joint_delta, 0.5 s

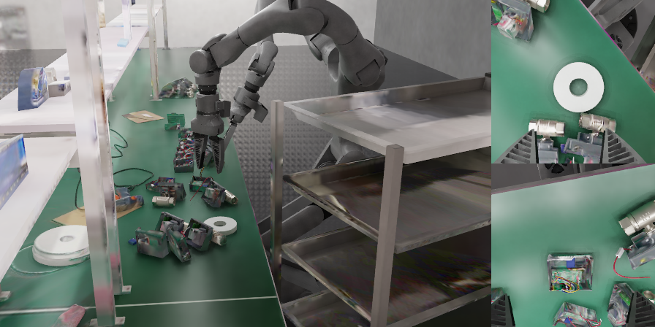R joints 57 -42 -150 -151 -13 -21 54, 416 -157 179, 42 -6 -90, 15 99 0, 119. L joints -57 32 152 -103 -38 -3 -59, 482 195 224, 0 0 -100, -77 64 0, 66. Camera 528 1787 815, -9 -93 -34, -99 10 0

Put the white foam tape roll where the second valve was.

R501500503499503500501501 L549472512519499503546501
